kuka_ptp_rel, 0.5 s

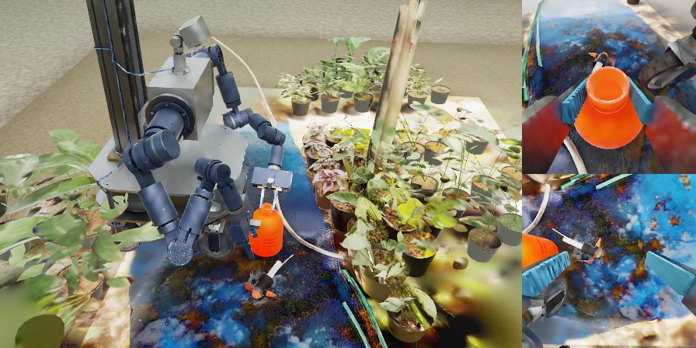R joints 120 -67 61 133 34 -127 -131, 313 -425 340, 31 3 -95, 1 -100 -2, 92. L joints -108 -98 151 -81 -46 55 44, 328 -74 227, -10 -78 -61, -99 11 1, 44. Camera 461 -1558 1410, -9 82 -56, 99 11 0

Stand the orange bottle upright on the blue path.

R: GRIP(90.7)
L: PTP_REL {A1 0.39, A2 -0.14, A3 -0.13, A4 1.23, A5 -0.30, A6 -0.91, A7 1.39}
L: GRIP(29.3)
